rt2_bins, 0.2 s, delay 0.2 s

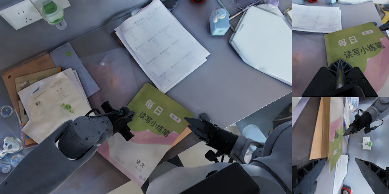R 147 -148 65, 82 48 -29, 26 13 96, 72. L 265 2 27, 11 -61 -78, -98 -18 0, 0. Camera 133 17 837, 20 -11 -97, -47 -88 0

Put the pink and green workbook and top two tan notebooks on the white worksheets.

0 128 128 130 130 128 129 33 128 128 128 128 128 128 255
